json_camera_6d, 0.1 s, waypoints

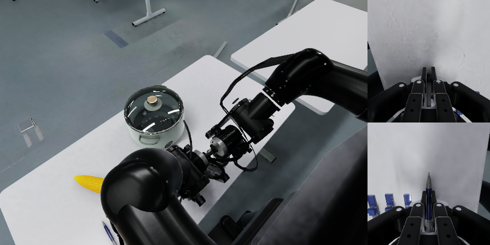R 102 199 724, -3 58 81, 65 63 -42, 9. L 18 258 681, 0 57 82, -65 -62 43, 10. Camera 725, 0 -56 -83
{"right": {"position": [0.102, 0.199, 0.724], "rotation": [0.757, -0.519, 0.398, 0.653, 0.629, -0.422], "gripper": 0.009}, "left": {"position": [0.018, 0.258, 0.681], "rotation": [-0.758, 0.535, -0.373, -0.653, -0.624, 0.430], "gripper": 0.010}}

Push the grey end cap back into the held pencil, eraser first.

{"right": {"position": [0.102, 0.199, 0.723], "rotation": [0.756, -0.517, 0.401, 0.654, 0.628, -0.422], "gripper": 0.000}, "left": {"position": [0.018, 0.257, 0.681], "rotation": [-0.759, 0.536, -0.369, -0.651, -0.625, 0.431], "gripper": 0.032}}
